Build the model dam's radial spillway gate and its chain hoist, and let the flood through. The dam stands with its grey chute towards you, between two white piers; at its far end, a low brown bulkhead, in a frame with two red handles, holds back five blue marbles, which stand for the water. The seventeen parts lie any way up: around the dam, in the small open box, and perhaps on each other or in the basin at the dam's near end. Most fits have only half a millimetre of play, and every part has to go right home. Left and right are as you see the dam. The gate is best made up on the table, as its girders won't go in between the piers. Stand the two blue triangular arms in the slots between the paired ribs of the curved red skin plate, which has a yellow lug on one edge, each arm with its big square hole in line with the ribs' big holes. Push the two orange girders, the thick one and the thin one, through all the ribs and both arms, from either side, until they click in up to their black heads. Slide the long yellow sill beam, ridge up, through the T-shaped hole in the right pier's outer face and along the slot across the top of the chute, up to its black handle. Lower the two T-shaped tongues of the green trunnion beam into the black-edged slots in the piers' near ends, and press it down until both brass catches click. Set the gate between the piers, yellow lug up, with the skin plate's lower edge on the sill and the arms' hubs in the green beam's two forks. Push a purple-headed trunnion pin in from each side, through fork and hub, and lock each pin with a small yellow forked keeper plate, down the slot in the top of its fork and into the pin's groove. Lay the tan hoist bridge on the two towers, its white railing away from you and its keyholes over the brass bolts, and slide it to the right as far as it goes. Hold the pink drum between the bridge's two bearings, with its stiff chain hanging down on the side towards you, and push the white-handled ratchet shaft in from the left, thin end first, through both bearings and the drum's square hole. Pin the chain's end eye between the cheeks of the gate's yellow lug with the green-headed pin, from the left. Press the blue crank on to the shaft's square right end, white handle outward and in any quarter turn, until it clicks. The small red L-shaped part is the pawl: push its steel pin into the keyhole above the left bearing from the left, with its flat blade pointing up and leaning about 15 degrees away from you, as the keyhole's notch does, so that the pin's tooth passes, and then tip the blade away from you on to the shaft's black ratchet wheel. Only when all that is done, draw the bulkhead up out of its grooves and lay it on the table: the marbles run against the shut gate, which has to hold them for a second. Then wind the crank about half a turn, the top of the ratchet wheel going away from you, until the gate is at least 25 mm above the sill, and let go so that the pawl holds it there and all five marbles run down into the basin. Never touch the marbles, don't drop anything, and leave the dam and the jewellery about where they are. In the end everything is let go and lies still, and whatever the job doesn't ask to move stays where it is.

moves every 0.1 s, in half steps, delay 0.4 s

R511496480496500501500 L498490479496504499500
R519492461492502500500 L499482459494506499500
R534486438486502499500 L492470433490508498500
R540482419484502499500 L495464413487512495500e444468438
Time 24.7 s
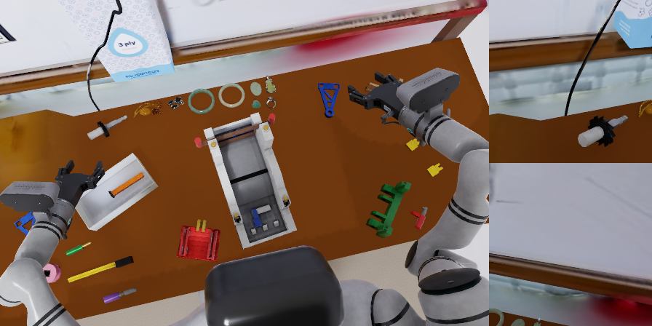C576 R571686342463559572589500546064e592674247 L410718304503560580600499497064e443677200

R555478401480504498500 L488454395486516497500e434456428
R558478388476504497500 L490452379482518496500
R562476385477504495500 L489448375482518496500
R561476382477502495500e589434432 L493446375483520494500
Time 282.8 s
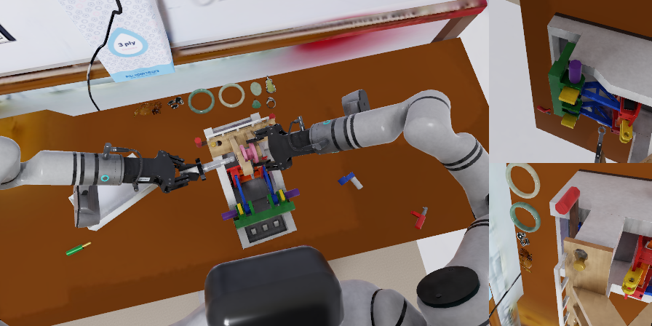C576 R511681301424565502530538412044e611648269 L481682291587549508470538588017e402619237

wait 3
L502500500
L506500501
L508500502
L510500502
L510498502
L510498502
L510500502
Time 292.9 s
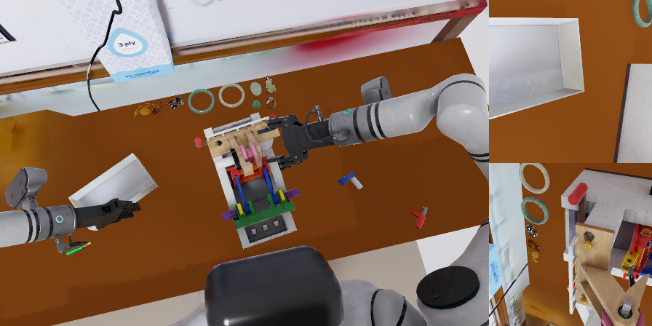C576 R516669301424565502531538413052e615641270 L443704273559578522571438533025e395620207

L399558449528568533500
L402556452524564530500
L414548461521558527500
L424542463515552524500
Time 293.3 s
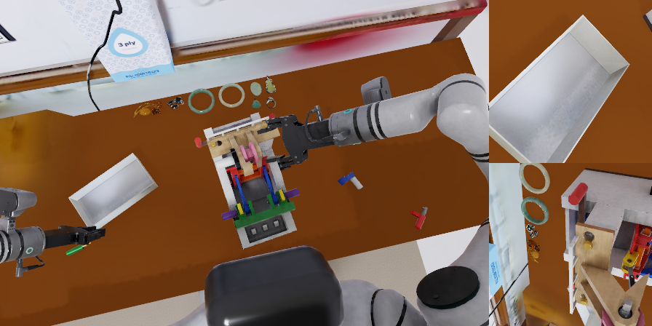C576 R516669301424565502531539413052e615641270 L420716263546587519587460471025e395625201

L439534472512544519500e506528501
L448528476509536514500e508526502
L464524480506526510500
L470518485504520509500
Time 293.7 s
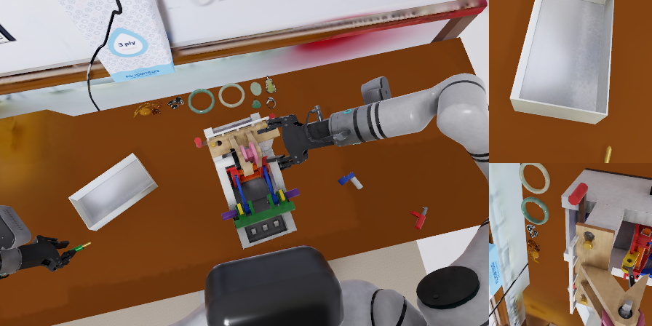C576 R516669301424565502531539413052e615641270 L400727254534593516567488427025e396629199

L484508499503510505500
L493502503
hold
hold
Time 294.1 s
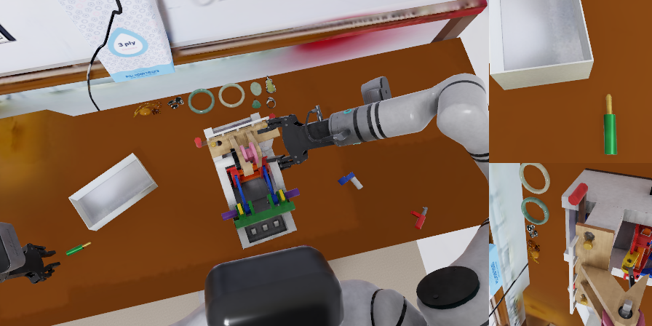C576 R516669301424565502531539413052e615641270 L391732249529595513546499411025e397633200

hold
L508500508504500493500
L518502512507500485500
L528504514509498479500
L533506518507498477500
L531510517507498479500
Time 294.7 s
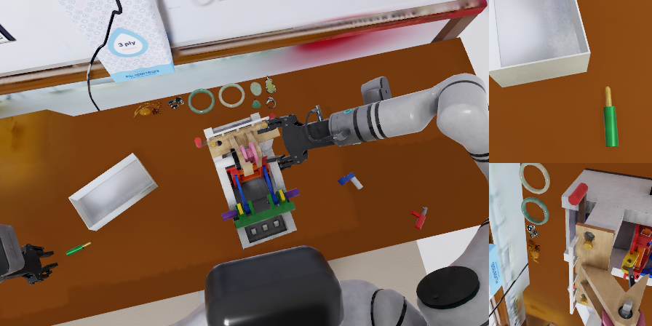C576 R516669301424565502531539413052e615641270 L390733249528595514544500410025e398635201

L531514519506498483500
L524518513502498492500
L520520513
L507516504
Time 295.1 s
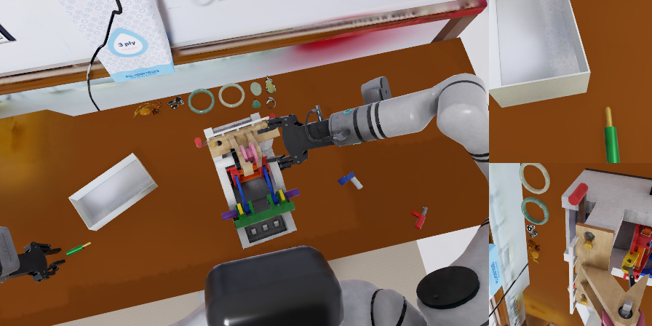C576 R516669301424565502531539413052e615641270 L394734251541589519544499410025e399639206

L503512497
L500506498500500500474
L500504498500500500474
L498502498500500500486
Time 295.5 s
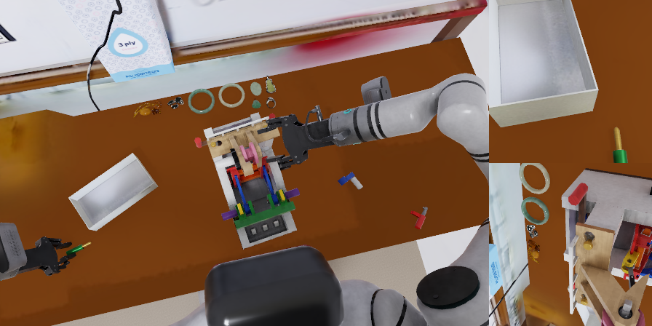C576 R516669301424565502531539413052e615641270 L399737254545587521545498411025e401643211

L498502498500500500489
L498502498500500500489
L498502498500500500489
hold
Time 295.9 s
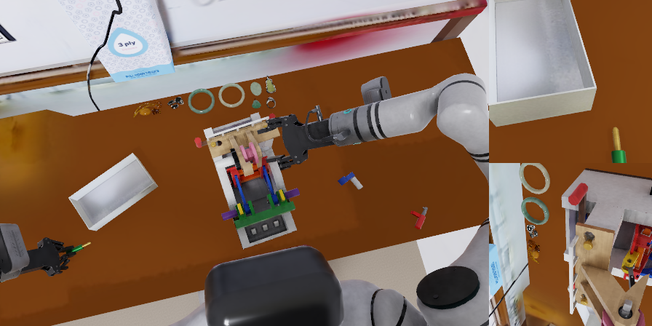C576 R516669301424565502531539413052e615641270 L399738254546586521545498411011e401643211

hold
hold
hold
R498500502489508506500 L500488500
